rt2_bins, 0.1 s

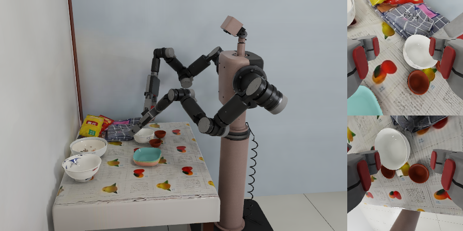R 472 -271 120, 16 40 -90, -34 -83 -43, 106. L 537 -110 127, 41 -64 -65, -69 -68 24, 106. Camera 530 1712 862, -10 -93 -34, -99 11 0

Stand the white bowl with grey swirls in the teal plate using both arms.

0 130 131 121 128 128 128 93 129 122 123 127 128 128 94
